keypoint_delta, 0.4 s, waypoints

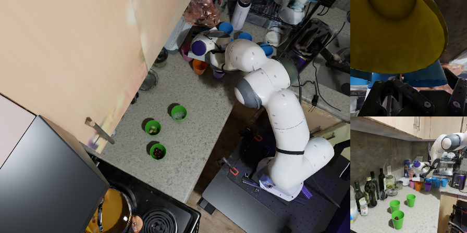R 178 1363 869, 21 73 65, -95 0 31, 87. Camera 1424, 0 96 28, 100 0 0

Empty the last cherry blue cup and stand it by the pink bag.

R499467491503501500494500502
